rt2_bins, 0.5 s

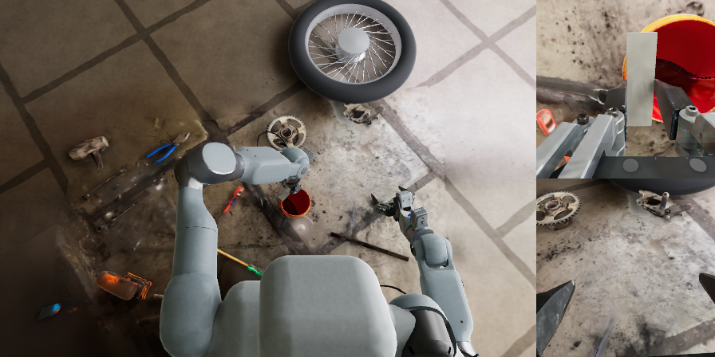R 421 -331 237, 78 22 -59, 27 -96 1, 101. L 451 -2 133, 0 0 -100, -70 -71 0, 23. Camera 57 59 1498, 31 1 -95, 1 -100 -1

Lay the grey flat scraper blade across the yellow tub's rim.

0 128 128 128 128 128 128 0 127 129 116 128 128 128 255
